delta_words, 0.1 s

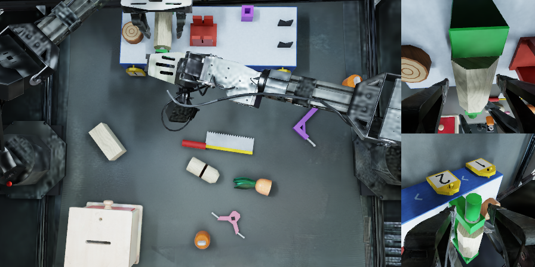R -133 753 225, -55 79 27, -82 -57 0, 40. L -135 761 303, -1 95 -31, 100 0 -2, 61. Camera 868, -6 99 8, 100 6 0

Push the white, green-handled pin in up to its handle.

R right 14 up 22 near 10 cw 1 open 1 L left 1 up 4 near 2 tipaway 0 open 1
